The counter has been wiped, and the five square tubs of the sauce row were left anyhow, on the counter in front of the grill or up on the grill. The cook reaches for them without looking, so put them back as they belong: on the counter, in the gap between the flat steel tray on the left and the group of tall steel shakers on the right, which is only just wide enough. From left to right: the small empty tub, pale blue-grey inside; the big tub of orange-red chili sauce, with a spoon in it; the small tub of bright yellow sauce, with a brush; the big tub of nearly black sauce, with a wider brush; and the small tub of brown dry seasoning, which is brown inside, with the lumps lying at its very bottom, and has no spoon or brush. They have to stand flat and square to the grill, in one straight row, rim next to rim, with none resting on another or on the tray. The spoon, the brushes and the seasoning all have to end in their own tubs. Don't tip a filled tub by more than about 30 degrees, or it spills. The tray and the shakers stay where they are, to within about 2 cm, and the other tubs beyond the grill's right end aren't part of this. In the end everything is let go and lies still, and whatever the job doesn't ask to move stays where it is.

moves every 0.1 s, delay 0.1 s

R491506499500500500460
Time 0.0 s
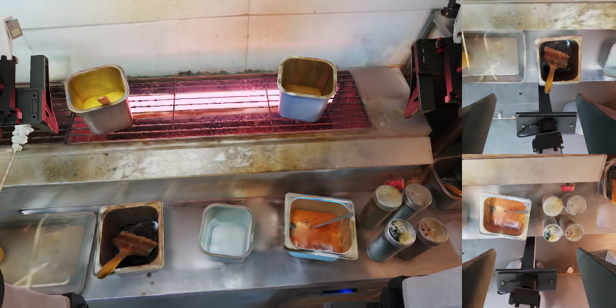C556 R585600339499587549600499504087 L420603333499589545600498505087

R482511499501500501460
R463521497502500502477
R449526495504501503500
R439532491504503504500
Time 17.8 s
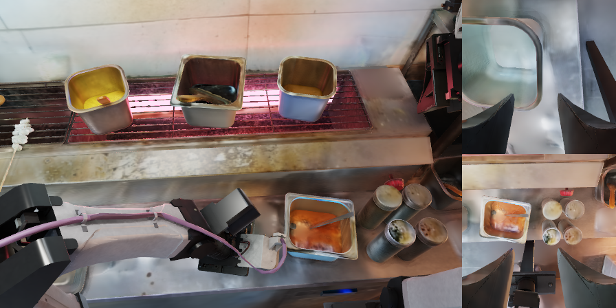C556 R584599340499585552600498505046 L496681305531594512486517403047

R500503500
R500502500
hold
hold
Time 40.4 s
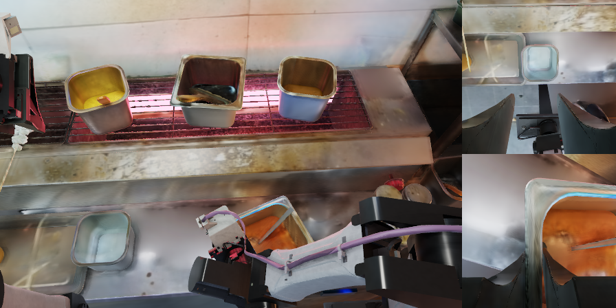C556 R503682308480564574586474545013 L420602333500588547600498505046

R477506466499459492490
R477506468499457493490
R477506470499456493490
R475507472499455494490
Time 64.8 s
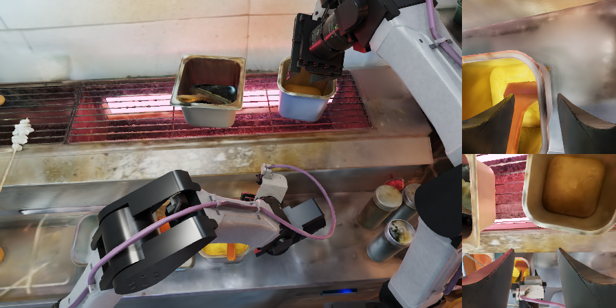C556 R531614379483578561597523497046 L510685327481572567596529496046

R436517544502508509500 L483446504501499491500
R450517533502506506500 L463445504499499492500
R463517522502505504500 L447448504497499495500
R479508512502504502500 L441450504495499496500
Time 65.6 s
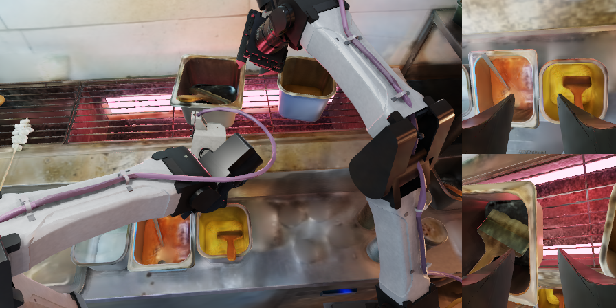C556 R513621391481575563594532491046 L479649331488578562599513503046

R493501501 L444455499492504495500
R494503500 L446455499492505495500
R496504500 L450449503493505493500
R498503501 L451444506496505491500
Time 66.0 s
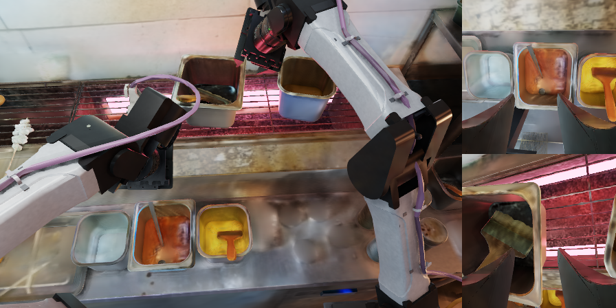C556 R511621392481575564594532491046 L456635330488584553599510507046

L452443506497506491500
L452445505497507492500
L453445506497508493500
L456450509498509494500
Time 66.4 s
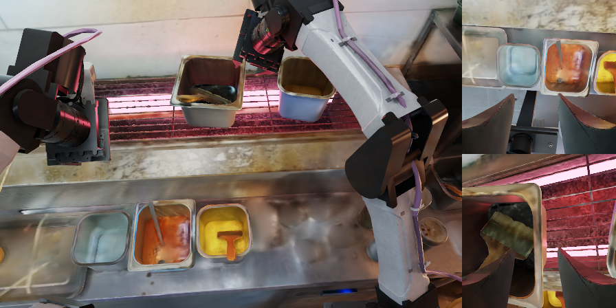C556 R511621392481575564594532490046 L437619330491587548599504512046

L459455510499510494500
L470465509500510495500
L479472509502509496500
L493483507502509497500
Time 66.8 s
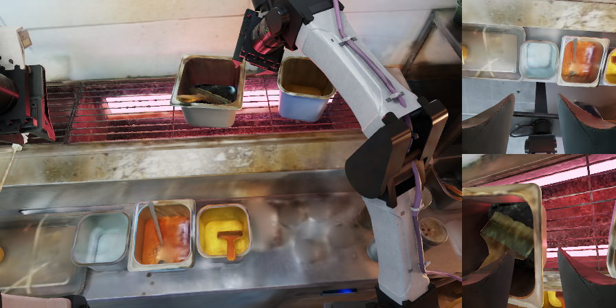C556 R511621392481575564594532490046 L420605332496589545599500510046

L501491505502507498500
L505495503501505498500
L505496502501503498500
L504496503501502498500
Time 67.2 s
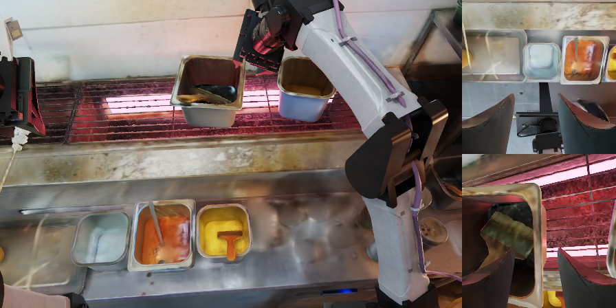C556 R511621392481575564594532490046 L419603333498589545600499506046

L504496503
L503497502
L502499501
hold
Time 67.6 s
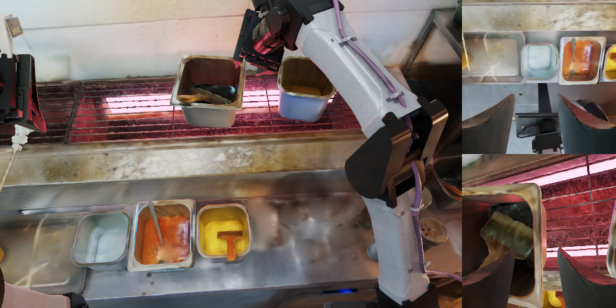C556 R511621392481575564594532490046 L420603333500589546600498505046

hold
hold
hold
R496508499501499499518
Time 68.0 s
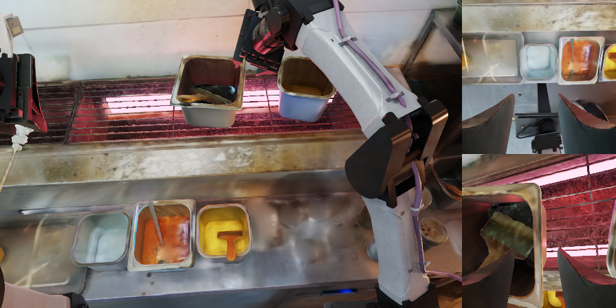C556 R511621392481575564594532490046 L420603333500589546600497505046

R493517499501499499518
R491529497499499499510
R491531494
R493522495
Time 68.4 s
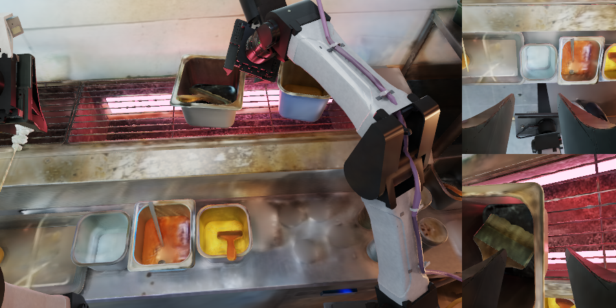C556 R507632394481575563595531492063 L420603333500589546600497505046

R495517495
R497510495
R498506495
R500499495
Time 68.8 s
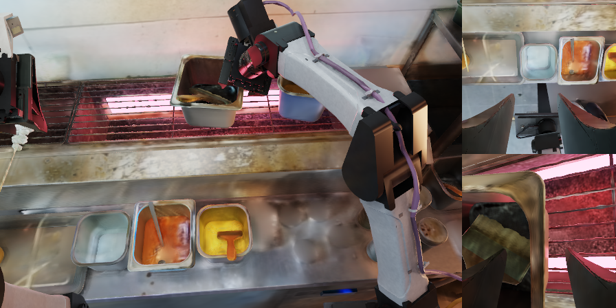C556 R505640393481576562595531492063 L420603333500589546600497505046

R501494495
R502491496
R502490496
R502490497
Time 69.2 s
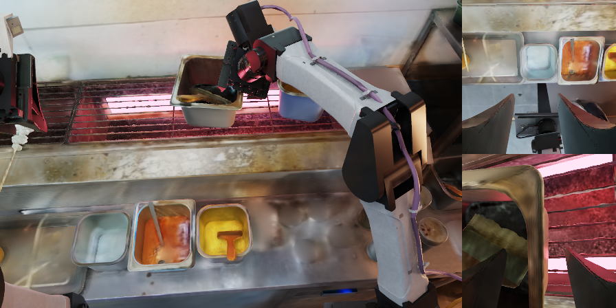C556 R505641393481576562595530491063 L420603333500589546600497505046

R501492498
R501496499
hold
R500503499
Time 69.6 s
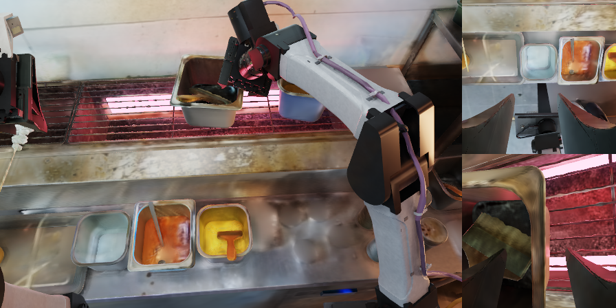C556 R505638392481575564595532491063 L420603333500589546600497505046

R499502500
hold
hold
R500501500500500500460
R500501501500500500460
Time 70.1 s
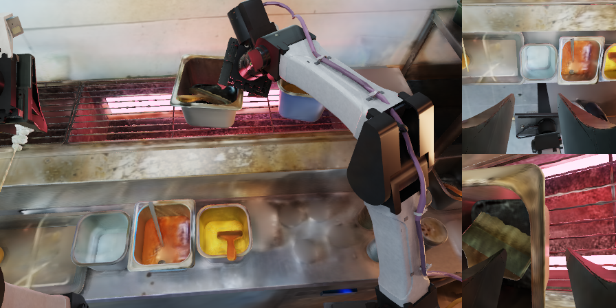C556 R505638392481575564595531491046 L420603333500589546600497505046

R500501500500500500460
R500501500500500500475
R499501500500500500486
R499501500499500501490
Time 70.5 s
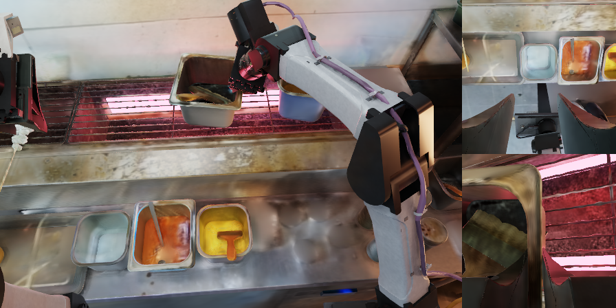C556 R505638392482575564595531491011 L420603333500589546600497505046

R499501500499500501490
R499501500499500501490
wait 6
R500498501
R499497501
R499491501
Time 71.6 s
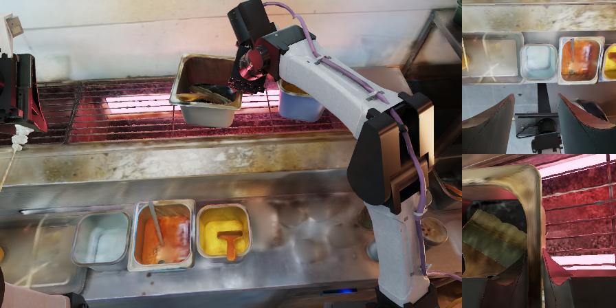C556 R506638392482575563595530490011 L420603333500589546600497505046

R498485503
R497479505
R496474508504500502490
R495475508505499503490
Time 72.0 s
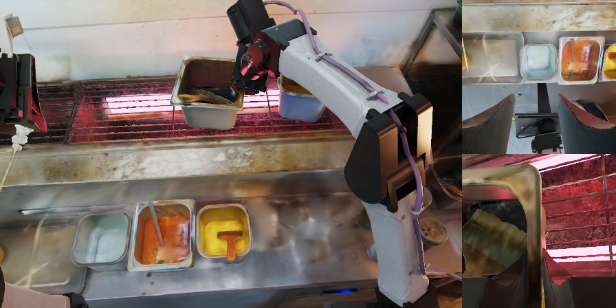C556 R507637390485579559596527489011 L420603333500589546600497505046

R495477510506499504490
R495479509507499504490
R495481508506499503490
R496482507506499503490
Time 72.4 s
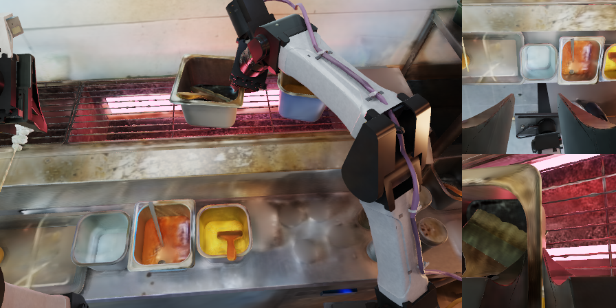C556 R506636391484578560595528489011 L420603333500589546600497505046

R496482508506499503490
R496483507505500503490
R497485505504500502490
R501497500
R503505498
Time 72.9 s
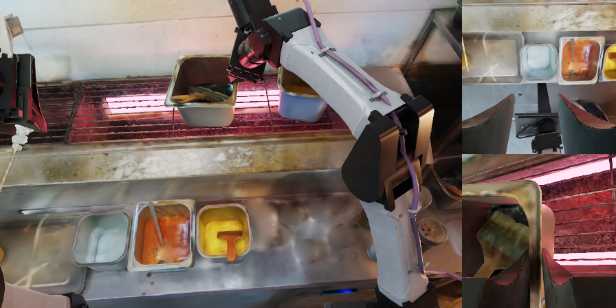C556 R504630393480574564594533491012 L420603333500589546600497505046

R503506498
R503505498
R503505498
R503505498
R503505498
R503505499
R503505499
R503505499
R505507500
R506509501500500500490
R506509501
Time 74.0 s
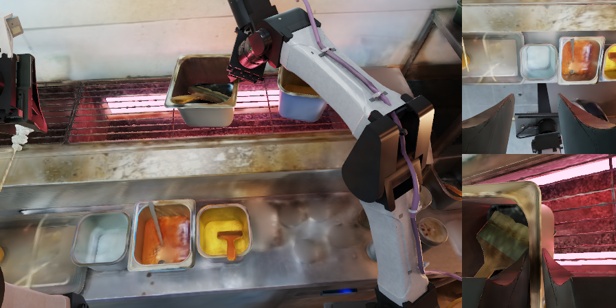C556 R504631393480574565594534491012 L420603333500589546600497505046

R507511501
R507512501
R507513501
R506512500
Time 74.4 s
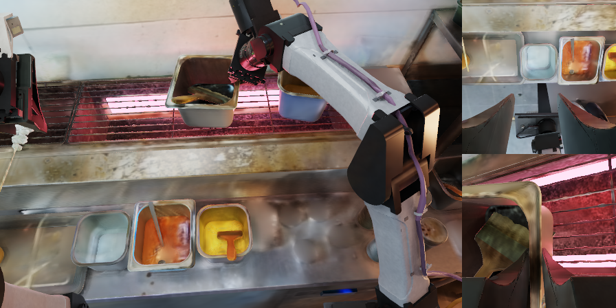C556 R505632393480573566593534491012 L420603333500589546600497505046

R505510500498499498490
R504508499
R503507499
R503507499
R503507499
R503506499
R502506499
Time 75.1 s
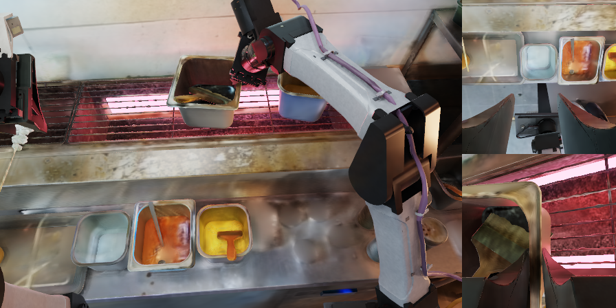C556 R506633393480573565594534490012 L420603333500589546600497505046

R501505500
R501503500
R500502500
hold
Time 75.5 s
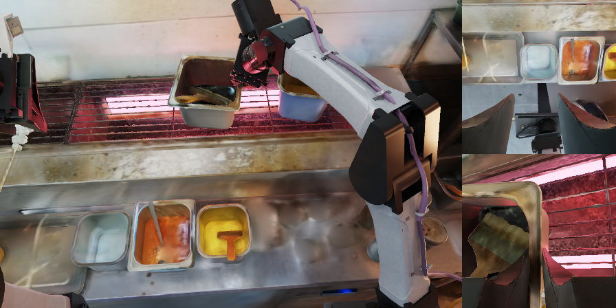C556 R506634393481574565594533491012 L420603333500589546600497505046

hold
R499501500499499501528
R499501500499499501528
R498500502500500502522
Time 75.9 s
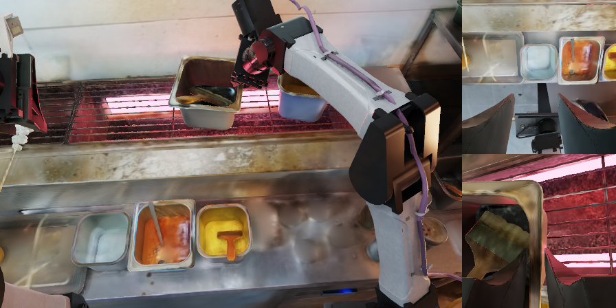C556 R507634392481575564595531492028 L420603333500589546600497505046

R498499503
R499499503
R499499502
R499499502
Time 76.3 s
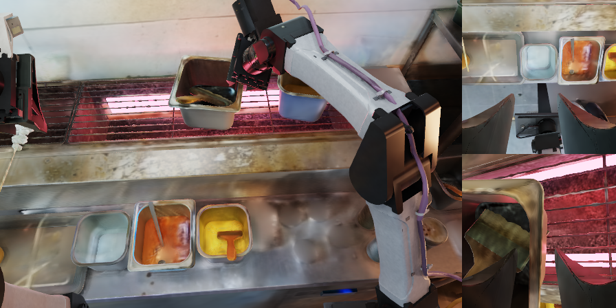C556 R507634392480575564595532493040 L420603333500589546600497505046

hold
hold
R497505497500502499500
R495510494499503498500
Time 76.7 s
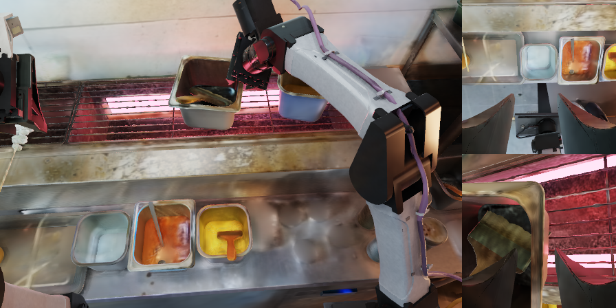C556 R506634393479574564594533492040 L420603333500589546600497505046

R494514492499502498500
R494514494500502498500
R494509494
R494501495
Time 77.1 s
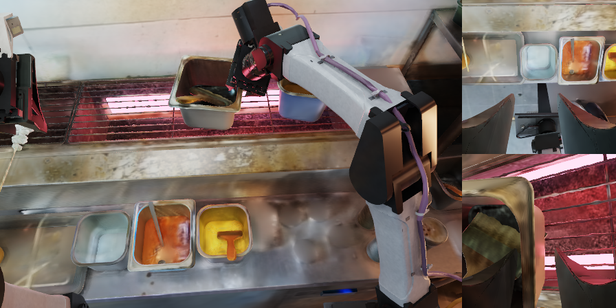C556 R506640392481576562594533489040 L420603333500589546600497505046

R496496496
R496497497502500498500
R496497497
R496497496
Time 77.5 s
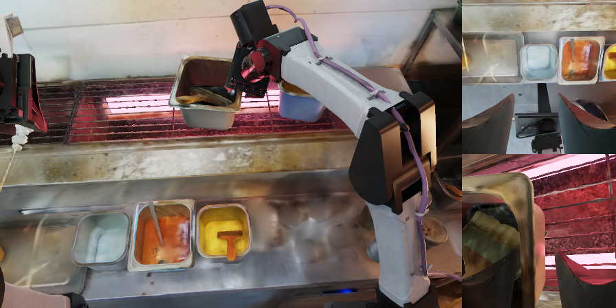C556 R506640392481576563594533489040 L420603333500589546600497505046

R497497496
R499496498
R500495500
R501494500
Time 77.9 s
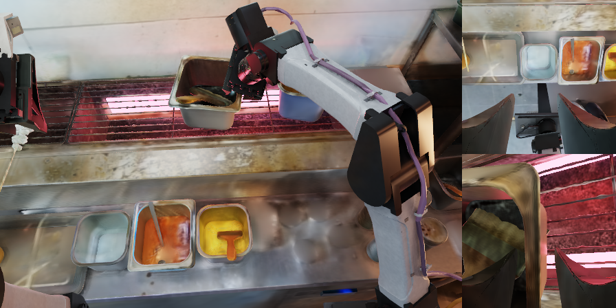C556 R505640391483576563594531489040 L420603333500589546600497505046

R500495500
R500495500
R500495500
R500495500
R500495500
R500495500
R500496500
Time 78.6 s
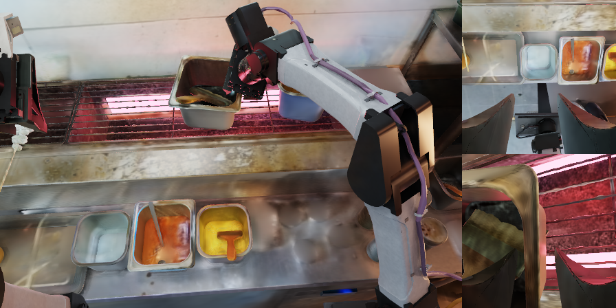C556 R505640391483575563594531489040 L420603333500589546600497505046

R500497500
hold
hold
hold
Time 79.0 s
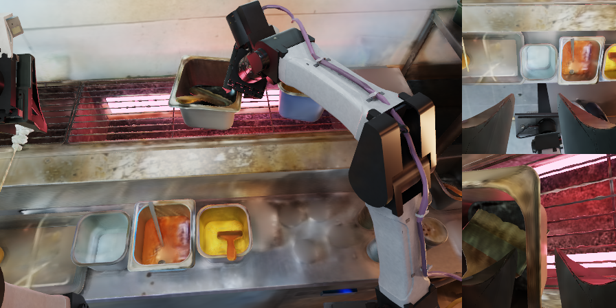C556 R505639391483575564594531489040 L420603333500589546600497505046

R499500500500500500460
R500500500500500500460
R500500500500500500482
R497501500499500501490
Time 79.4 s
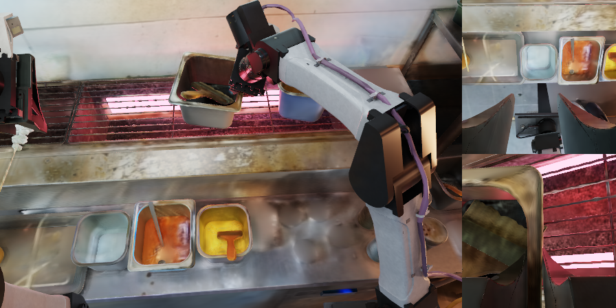C556 R506639391484575564595529489011 L420603333500589546600497505046

R497500500499500502490
R497499500499500502490
R497499500
R497499501
R497499501
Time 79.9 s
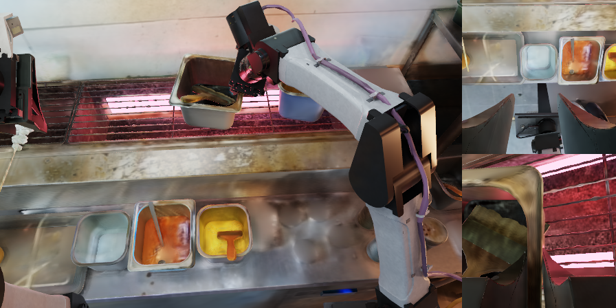C556 R506639391484575564595529489011 L420603333500589546600497505046

R497499502
R497497502
R497496502
R497490503
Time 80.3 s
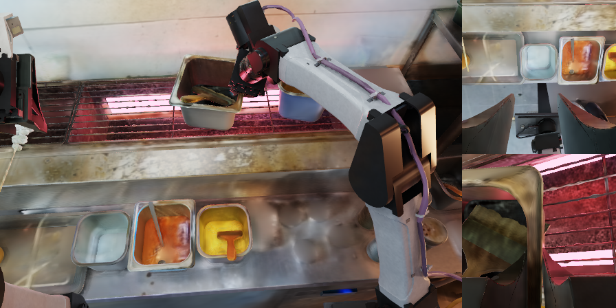C556 R506639390484576563595529488011 L420603333500589546600497505046

R497484503
R497478505503500502490
R497473506504500502490
R497478506504500502490
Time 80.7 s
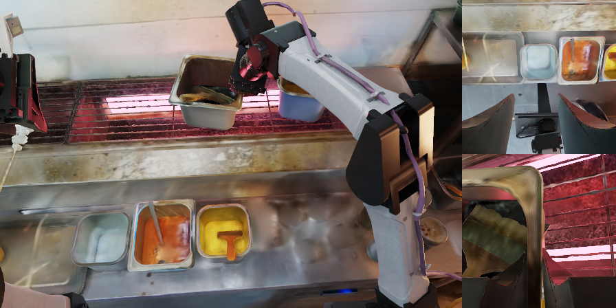C556 R506636390485577561595528488011 L420603333500589546600497505046

R497485506504500502490
R497493505
R498495504
R498495504
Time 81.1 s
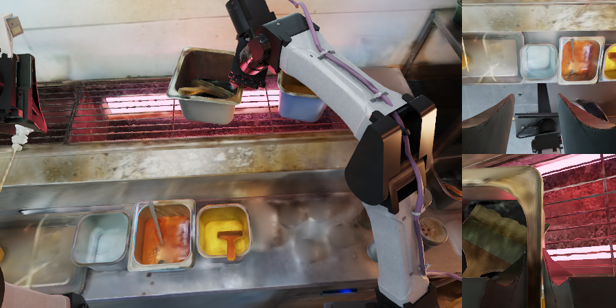C556 R506633390484576562595529488011 L420603333500589546600497505046

R498495504
R498495503
R498495503
R499495502
R499496501
R500498501
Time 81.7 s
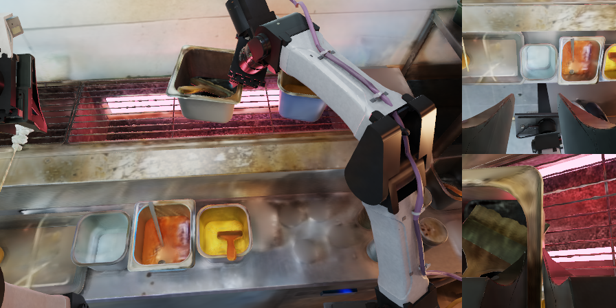C556 R505633391483575563595530489011 L420603333500589546600497505046

hold
hold
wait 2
R501492498
R503485496499500499490
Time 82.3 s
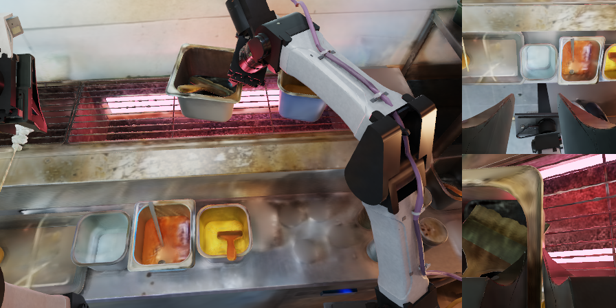C556 R505632391483575564595530489011 L420603333500589546600497505046

R507478487500500498490
R511476479500500497490
R519480462499500496490
R527475447501501495490
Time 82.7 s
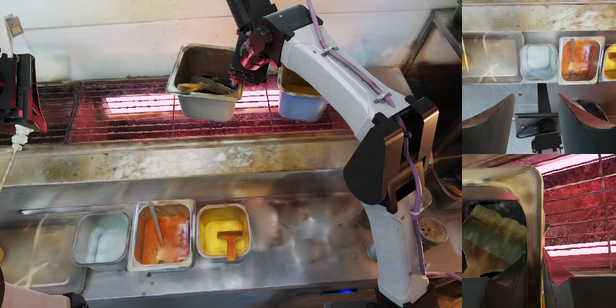C556 R507630386485578560596527488011 L420603333500589546600497505046

R535472434503500497490
R539473428505499499490
R543482423504498500490
R544494422502497499490
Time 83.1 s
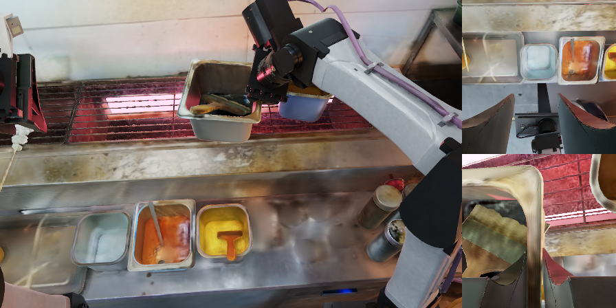C556 R518623364484577562596527491011 L420603333500589546600497505046

R545509425500495498490
R546521429500494497490
R549537438499492497490
R550549446499492497490
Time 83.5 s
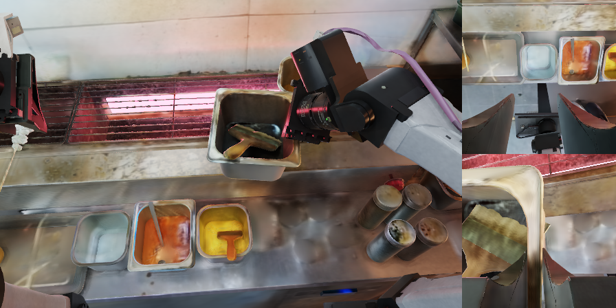C556 R532625341481575564596527497011 L420603333500589546600497505046

R551562459498491497490
R551571467497491496490
R545579473496491496490
R537584474495490497490
